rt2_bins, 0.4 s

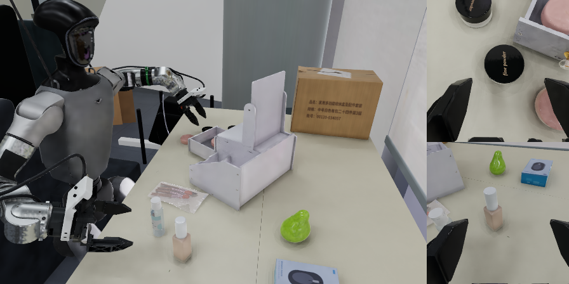R 283 -288 144, 81 50 -31, 50 -86 -7, 80. L 214 376 63, 64 -6 -77, -7 -100 1, 70. Camera 561 -673 566, -24 85 -48, 96 27 0

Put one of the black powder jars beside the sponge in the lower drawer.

0 128 128 128 128 128 128 0 145 127 106 128 127 128 29
